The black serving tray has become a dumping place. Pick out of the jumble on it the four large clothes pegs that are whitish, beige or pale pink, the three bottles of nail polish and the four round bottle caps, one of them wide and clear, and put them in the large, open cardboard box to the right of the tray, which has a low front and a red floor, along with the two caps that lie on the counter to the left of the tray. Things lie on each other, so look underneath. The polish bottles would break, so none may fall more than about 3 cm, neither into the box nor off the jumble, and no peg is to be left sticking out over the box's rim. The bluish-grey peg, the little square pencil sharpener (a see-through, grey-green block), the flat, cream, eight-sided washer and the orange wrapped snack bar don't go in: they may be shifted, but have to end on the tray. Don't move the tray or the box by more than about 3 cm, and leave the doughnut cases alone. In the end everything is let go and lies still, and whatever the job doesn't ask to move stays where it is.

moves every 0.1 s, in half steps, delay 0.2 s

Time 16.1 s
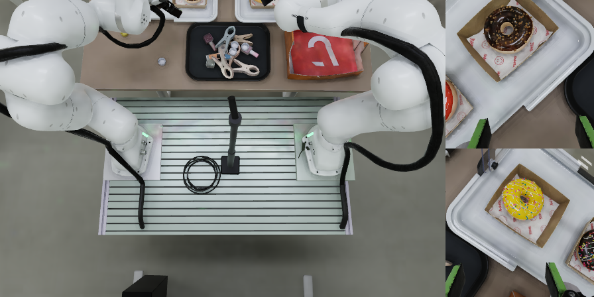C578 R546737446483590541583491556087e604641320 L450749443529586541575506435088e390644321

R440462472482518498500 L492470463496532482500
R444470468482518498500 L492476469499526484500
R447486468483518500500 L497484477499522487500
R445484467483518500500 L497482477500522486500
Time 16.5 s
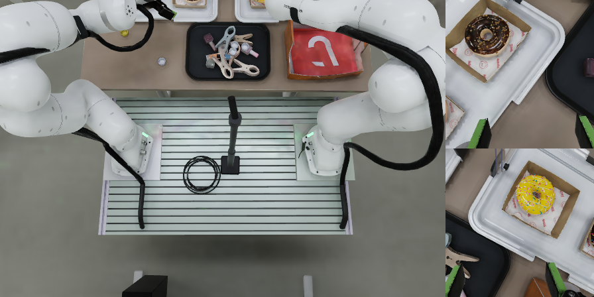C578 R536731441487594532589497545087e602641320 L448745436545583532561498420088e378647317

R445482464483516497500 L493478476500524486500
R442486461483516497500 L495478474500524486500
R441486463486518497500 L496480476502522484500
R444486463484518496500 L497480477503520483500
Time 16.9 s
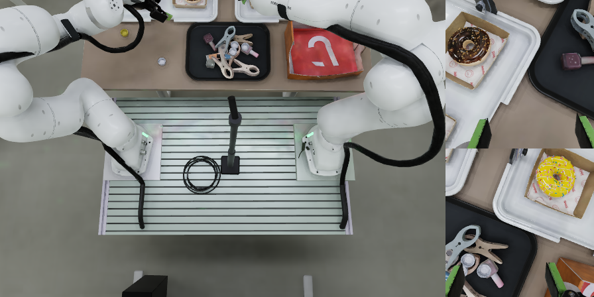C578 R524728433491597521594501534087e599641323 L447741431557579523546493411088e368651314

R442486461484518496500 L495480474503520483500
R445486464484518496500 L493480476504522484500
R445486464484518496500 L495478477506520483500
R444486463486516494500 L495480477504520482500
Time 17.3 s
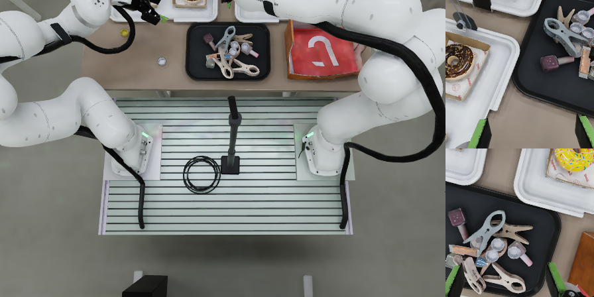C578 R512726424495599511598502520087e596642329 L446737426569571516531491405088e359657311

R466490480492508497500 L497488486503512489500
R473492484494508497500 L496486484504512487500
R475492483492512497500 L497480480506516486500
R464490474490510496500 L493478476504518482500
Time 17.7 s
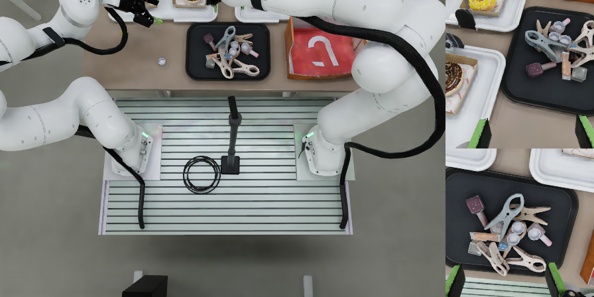C578 R504724419498600504599501511087e592643335 L445734423576564510519492402088e351662309

R480494488496504499500 L494488489504510490500
L499492490506508492500
L500488486506510489500
L495484483504510484500e482522490
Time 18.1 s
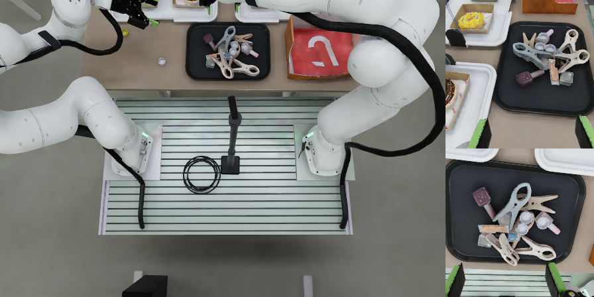C578 R499723416500600500600500507087e590643338 L445731419582556505509495401088e347667308

L495486486504510487500e487516493
L499490490503508492500
L497490491503506492500
L496488490504506490500
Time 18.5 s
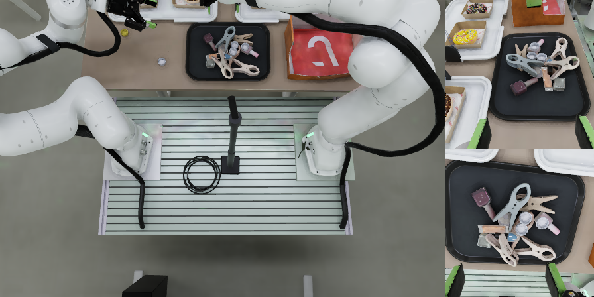C578 R499723416500600500600500507087e591643338 L444728416587549500502497400088e344670307

L497490489504508490500
L499494493503504494500
hold
hold
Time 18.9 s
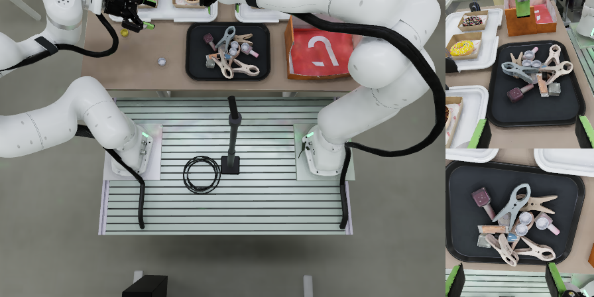C578 R500723416500600500600500507087e591643338 L443727414590544498498499400088e342673306

hold
hold
R497522480506492492461
R493542462513484485461
R486554449516482482463
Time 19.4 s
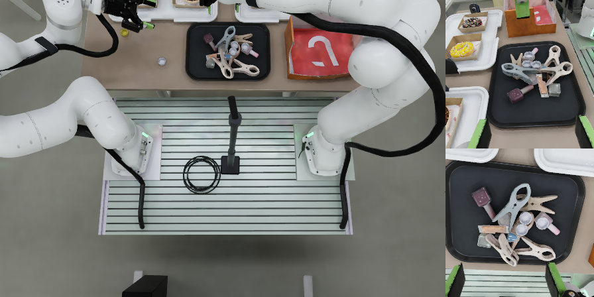C578 R500724415502600501600498510085e590643337 L443726414590544498498500400088e341673306

R489550455514484483472
R495548460513484482481
R489550457513482482491
R488550456513482482500
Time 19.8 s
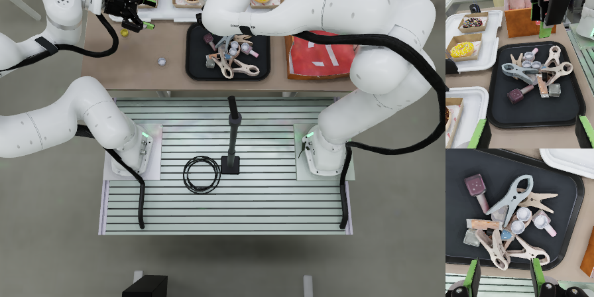C578 R498735404514598512596483523048e589643335 L443726414590544498498500400088e341673306

R491548459513484482500
R491548462512486480500
R491540465510486482500
R490528476507490487500
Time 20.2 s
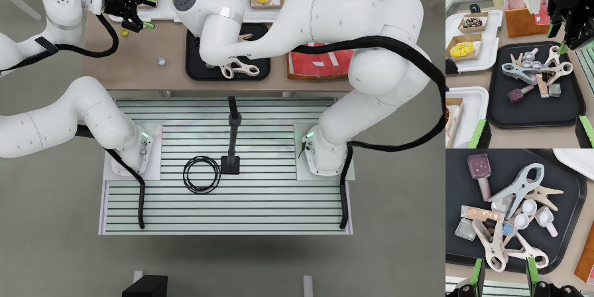C578 R496746394525594523589468533048e586644337 L443726414590544498498500400088e341673306

R493520482506494492500
R496518484504494490500
R495518483504494490500
R494514489504496493500
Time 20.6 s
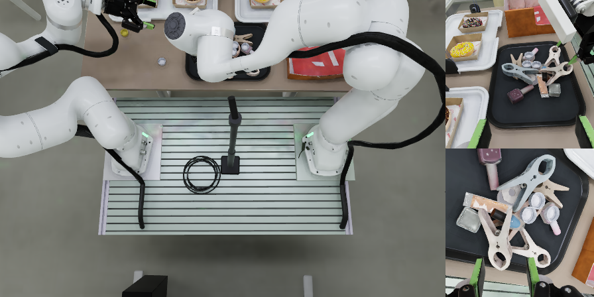C578 R495751389531591528583460538048e582646340 L443726414590544498498500400088e341673306

R494508491503496494500
R496508493503498494500
R494508491503498494500
R494510491
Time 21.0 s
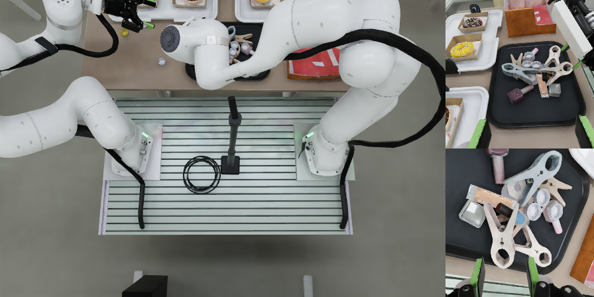C578 R495754387534589531580455539048e580647342 L443726414590544498498500400088e341673306

R496508490503496497500
R499504496
hold
R497498503
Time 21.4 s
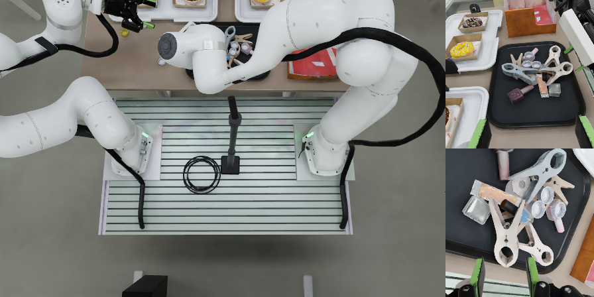C578 R494756385536588533578453541048e578648343 L443726414590544498498500400088e341673306

R497498503
hold
hold
hold
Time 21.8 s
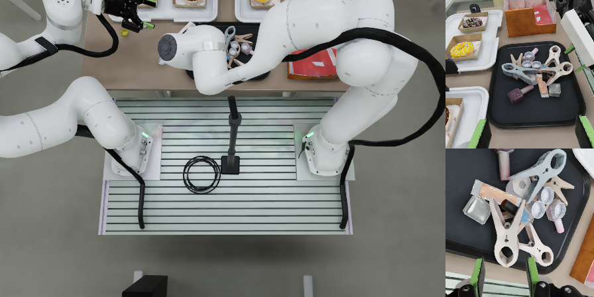C578 R494756385536588533578453541048e578648343 L443726414590544498498500400088e341673306

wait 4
R510526510
R520548517
R522558523
R515540519
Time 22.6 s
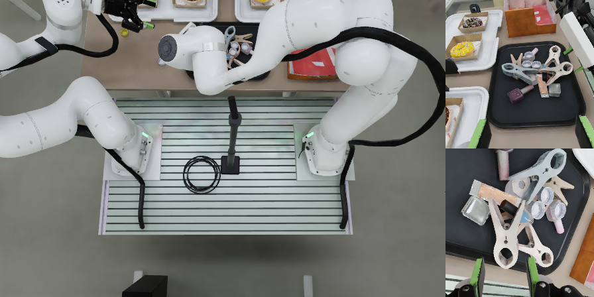C578 R496760387536587533578452540048e578648344 L443726414590544498498500400088e341673306

R511526511
R510524507
R508524509
R506518509
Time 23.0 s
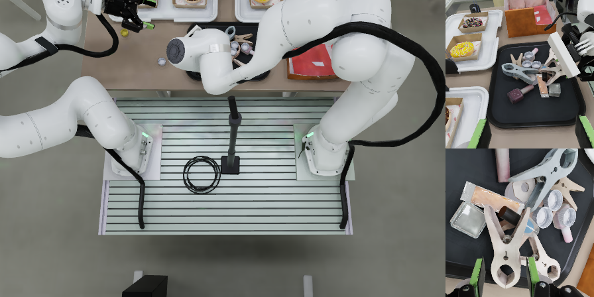C578 R499767390536587533578452540048e577649346 L443726414590544498498500400088e341673306

R506514509
R506514506
R506516506
R506514506
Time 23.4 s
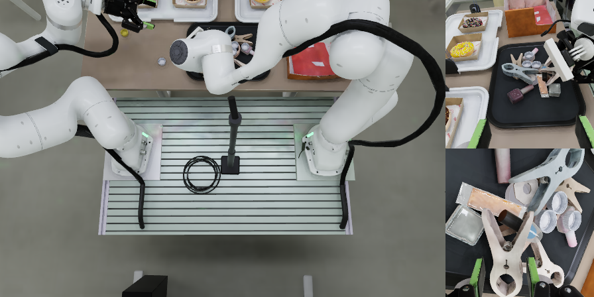C578 R500770391536587533578452540048e576650347 L443726414590544498498500400088e341673306

R506512506
R503506503
hold
hold
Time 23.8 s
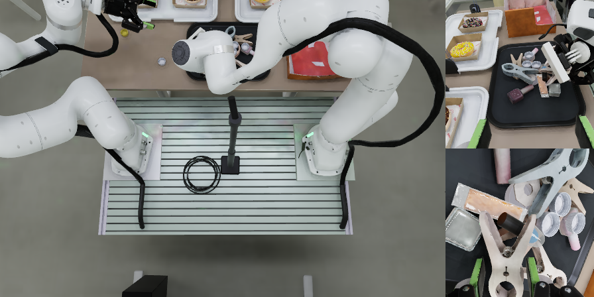C578 R501773392536587533578453540048e576650348 L443726414590544498498500400088e341673306

hold
R501500501500500500460
R501498501500500500460
R501498501500500500460
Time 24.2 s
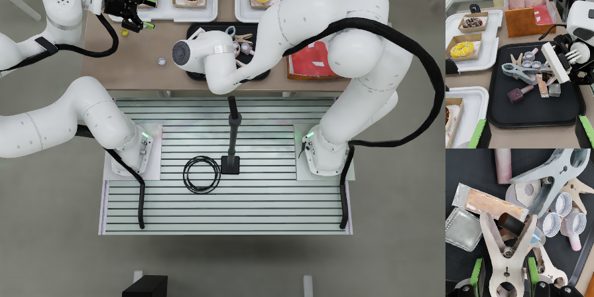C578 R501773392536587533578453540045e576650348 L443726414590544498498500400088e341673306

R500500500500500500464
R500500500500500500467
R500500500500500500467
R494484494500500500467
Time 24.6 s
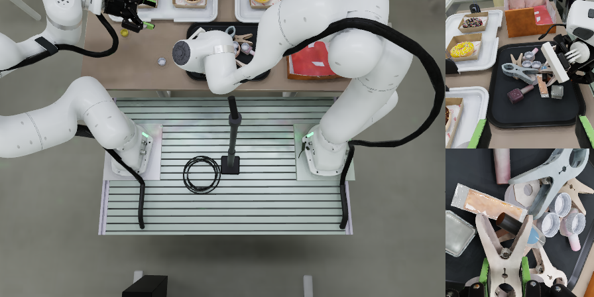C578 R501773392536587533578453540033e576650348 L443726414590544498498500400088e341673306

R490468487
R492434486494500506490
R496414487489502511490
R523400500483502517490
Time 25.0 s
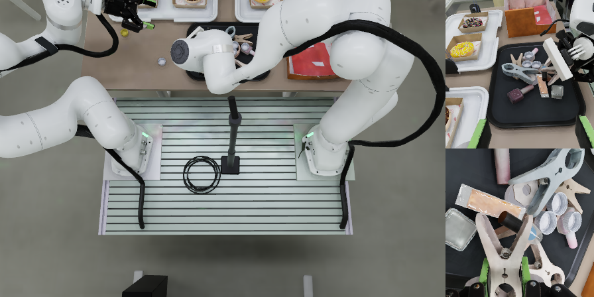C578 R499766390534588532579454541033e580648343 L443726414590544498498500400088e341673306

R544404502479500521490
R542438503484498515490
R525470500491498508490
R504504493
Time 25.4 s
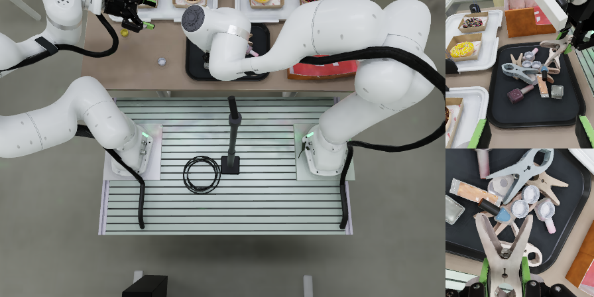C578 R506746391522595521584470545032e590643329 L443726414590544498498500400088e341673306

hold
hold
hold
hold
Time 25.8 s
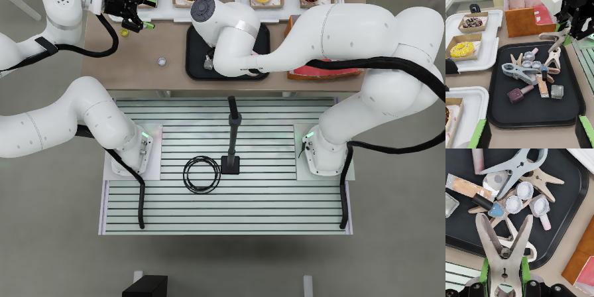C578 R506747391521596520584472546032e594642323 L443726414590544498498500400088e341673306

hold
R527492507499506504490
R554484518497510508490
R570480523498510513490
R566486519498508513490
R565492518497508511490
R565492521496510510490
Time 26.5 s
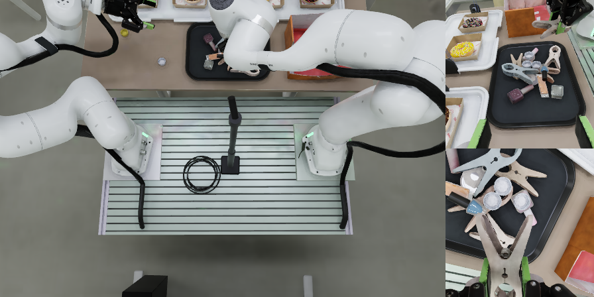C578 R519743394516597517589479539032e600642316 L443726414590544498498500400088e341673306

R565494521496510510490
R565498521496510510490
R566500522497510511490
R566500522497510511490
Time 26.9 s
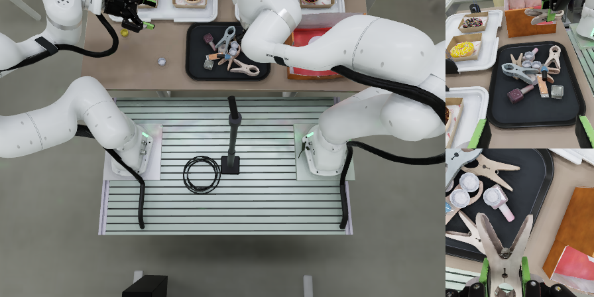C578 R532741399510599512594486532032e607643308 L443726414590544498498500400088e341673306

R565500521496510510490
R565502521496510510490
R565502521496510510490
R568502521496508510490
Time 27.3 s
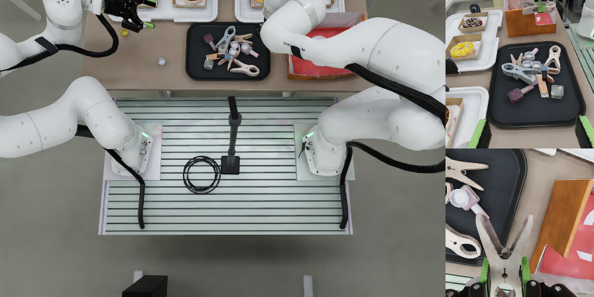C578 R546741403503600509597494525032e612645302 L443726414590544498498500400088e341673306

R565500521497508508490
R566500522496510510490
R565500521496510510490
R568502521494510508490
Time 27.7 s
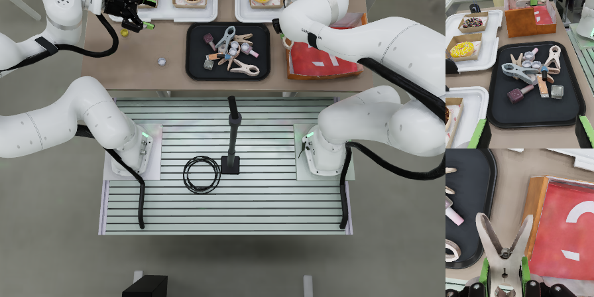C578 R560741408497600506598502517032e614646299 L443726414590544498498500400088e341673306

R566510519494510508490
R563516519494510508490
R562522521494510508490
R545540518497506506490
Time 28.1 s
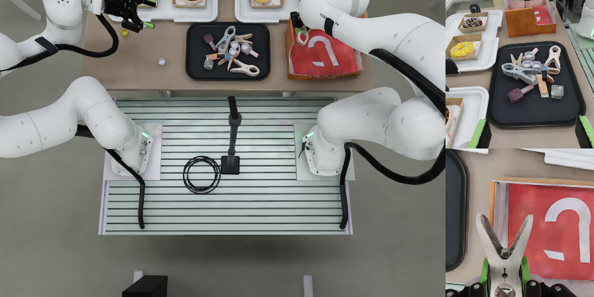C578 R574743412490600502599509509032e615646299 L443726414590544498498500400088e341673306

R531560515499504504490
R523568509497504503490
R515566507
R506558506
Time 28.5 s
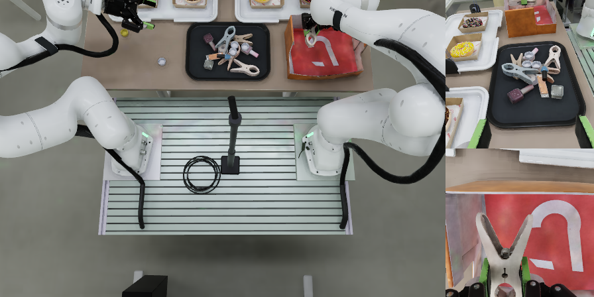C578 R582754414487599500599513504032e614644304 L443726414590544498498500400088e341673306

R497554503
R499544501
R500524503
R500520503
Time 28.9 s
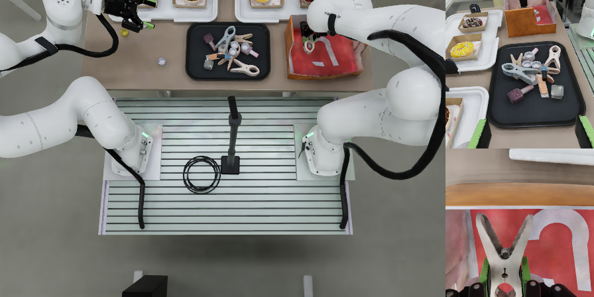C578 R583764415487599500599513504032e613643311 L443726414590544498498500400088e341673306

R499520501
R499524501
R500520503
R500516503
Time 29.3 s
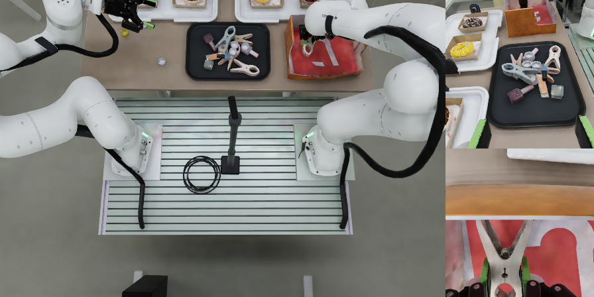C578 R583769415487599500599513504032e612642314 L443726414590544498498500400088e341673306

R501516501
R500516500
R499516501
R499510501
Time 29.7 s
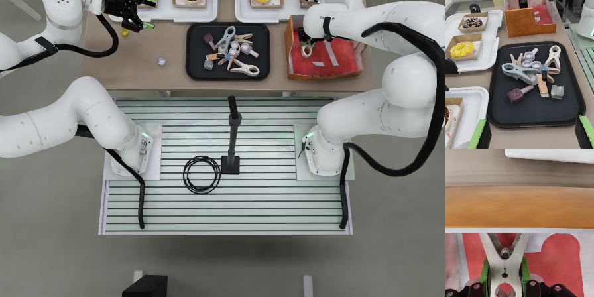C578 R583771415487599500599513504032e611642317 L443726414590544498498500400088e341673306

R500504503
hold
hold
hold
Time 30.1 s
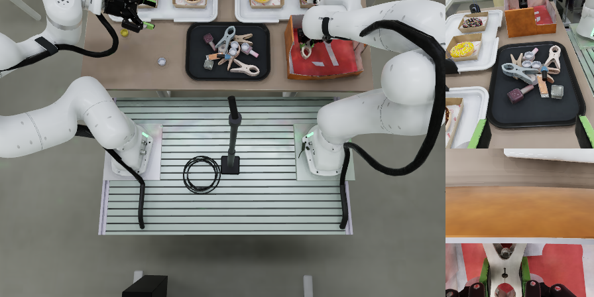C578 R583773415487599500599513504032e611642318 L443726414590544498498500400088e341673306

hold
R500500500500500500514
R500500500500500500511
R500498500500500500511
R500498500500500500506
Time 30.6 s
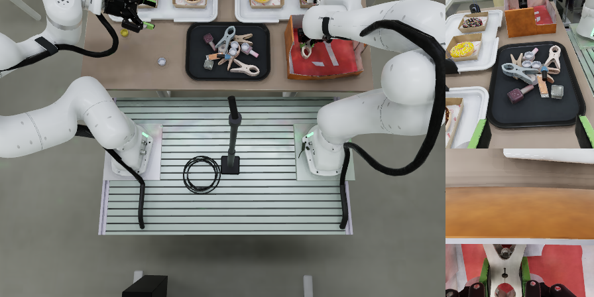C578 R583773415487599500599513504037e611642318 L443726414590544498498500400088e341673306

R500452500
R499406499
R496374496501498499500
R494384494500496497500
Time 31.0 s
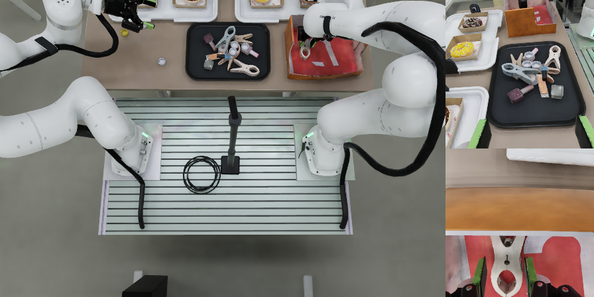C578 R582763416486599500599514505043e612643313 L443726414590544498498500400088e341673306

R463416494501482496500
R436432492503470494500
R422466486503468494500
R434488489501470496500
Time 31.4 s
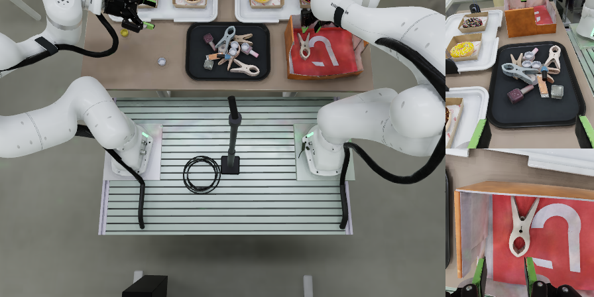C578 R574743414488599500598512518043e615645303 L443726414590544498498500400088e341673306

R438502494503470497500
R431502495503470497500
R428500492504470496500
R432502494503470494500
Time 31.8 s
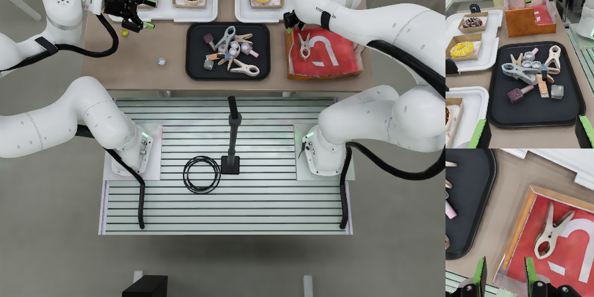C578 R560741411491600500591509541043e615644306 L443726414590544498498500400088e341673306

R434502495501470496500
R434502495501470496500
R432500494503470497500
R431500492503470497500
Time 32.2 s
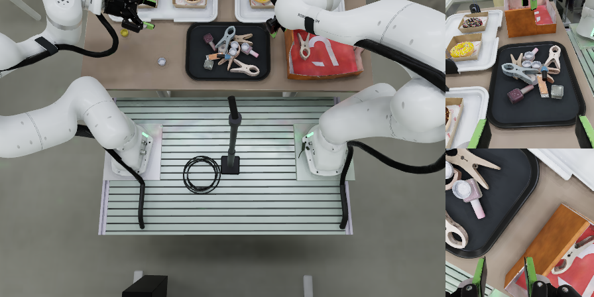C578 R546741409493600499579506561043e613643312 L443726414590544498498500400088e341673306

R432500494501470496500
R432502496501470496500
R432502494501470496500
R434502492501470496500
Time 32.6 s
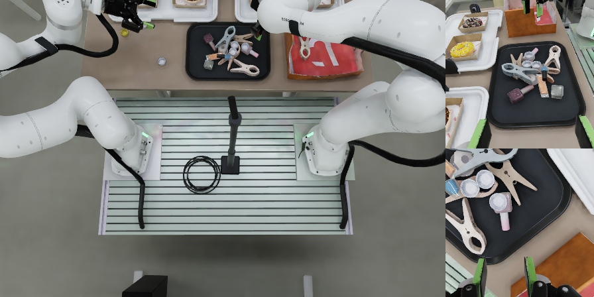C578 R531741407496600500563503578043e609642318 L443726414590544498498500400088e341673306

R432506494501470496500
R432512494501470496500
R434520495501468496500
R436522495501468496500
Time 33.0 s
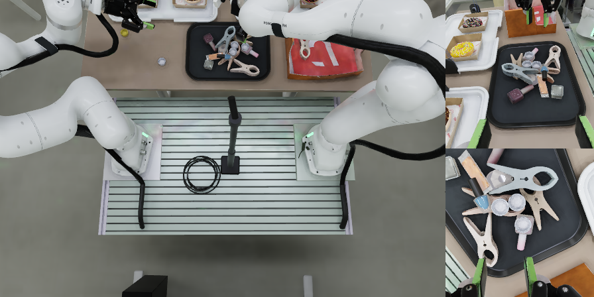C578 R517743405498600500543501590043e602641326 L443726414590544498498500400088e341673306

R462516498500482497500
R469514500500486497500
R472516500500482497500
R462522495500482497500
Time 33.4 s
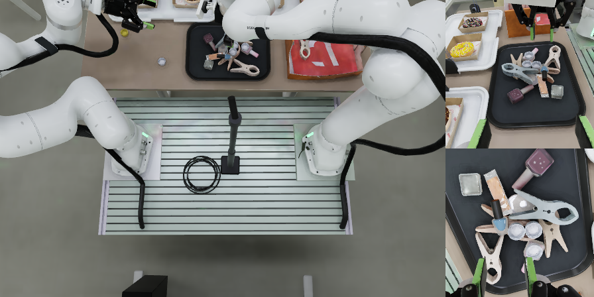C578 R508746404501600500526500596043e596642332 L443726414590544498498500400088e341673306

R475518500500488500500
R483510503500492500500
R484508498500492500500
R482512498501492499500
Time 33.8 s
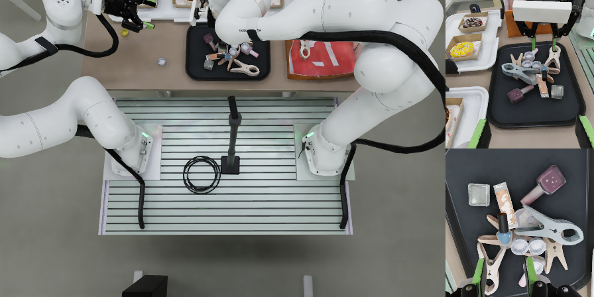C578 R502749403502600500517500599043e592643336 L443726414590544498498500400088e341673306

R486512500501494499500
R489510500500494500500
R487510501500494500500
R486510500500494500500
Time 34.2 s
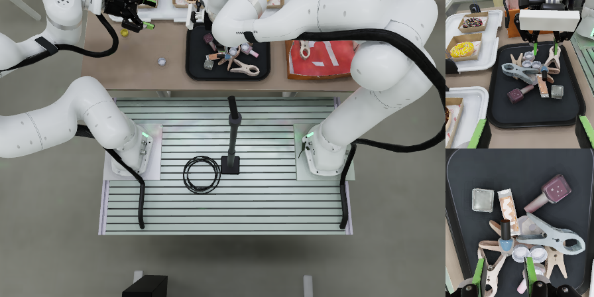C578 R499752403502600500511500599043e590643337 L443726414590544498498500400088e341673306

R489506500
R494502500
hold
hold
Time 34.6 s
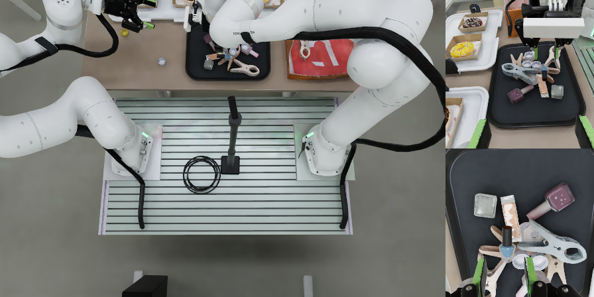C578 R497753402502600500509500600043e589644338 L443726414590544498498500400088e341673306

hold
R501532501501498499484
R503556500501500499484
R501566501500500500487
R500544503
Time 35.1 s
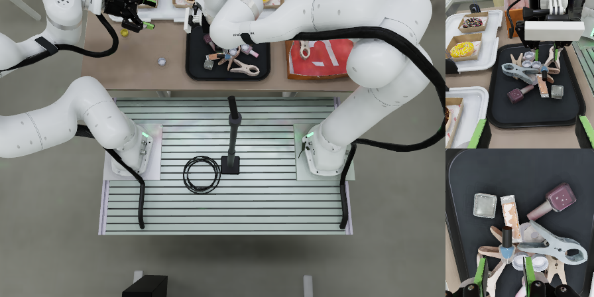C578 R498758402503600500508500600031e588644340 L443726414590544498498500400088e341673306

R501530504
R501528501
R500528503
R500520503
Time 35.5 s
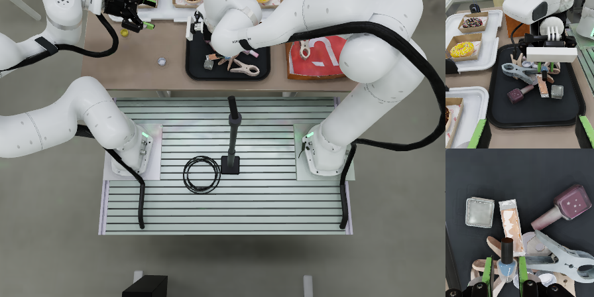C578 R498766402503600500508500600028e585645343 L443726414590544498498500400088e341673306

R500514503
R500514500
R500516500
R499518501
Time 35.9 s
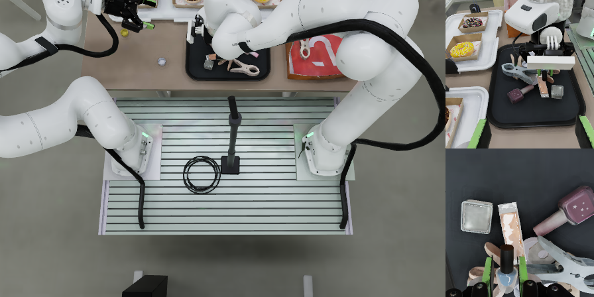C578 R498770402503600500508500600028e584646344 L443726414590544498498500400088e341673306

R499514501
R500506503
hold
hold
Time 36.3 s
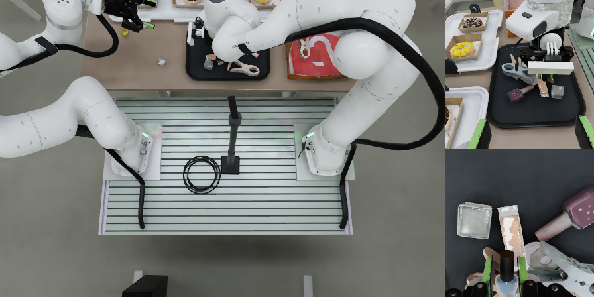C578 R498772402503600500508500600028e583647345 L443726414590544498498500400088e341673306

hold
R500500500500500500472
R500500500500500500472
R500500500500500500474
R500500500500500500483
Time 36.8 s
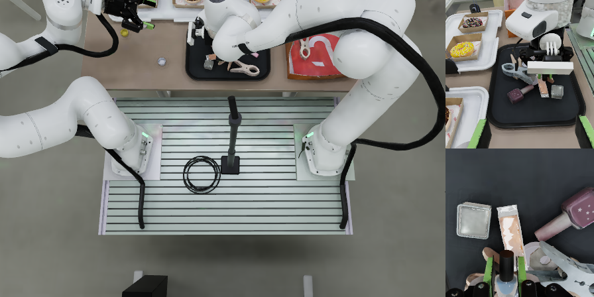C578 R498772402503600500508500600016e583647345 L443726414590544498498500400088e341673306

R500500500500500500484
R500500500500500500484
R500482500
R500464500
R504426499
R506406497499500501490
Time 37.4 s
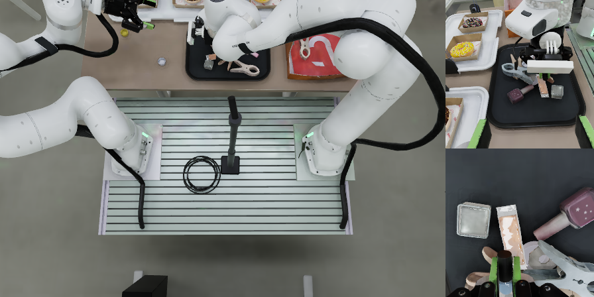C578 R498769403503600500508499600016e585646343 L443726414590544498498500400088e341673306

R531398498499500504490
R554404498
R542448501
R511484497
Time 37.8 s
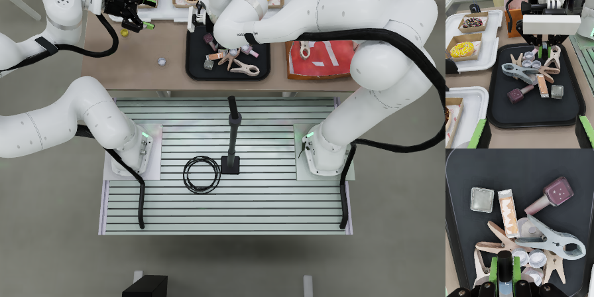C578 R504749403501600501508499600016e592643336 L443726414590544498498500400088e341673306

R492514497
R494504500
R499494499
hold
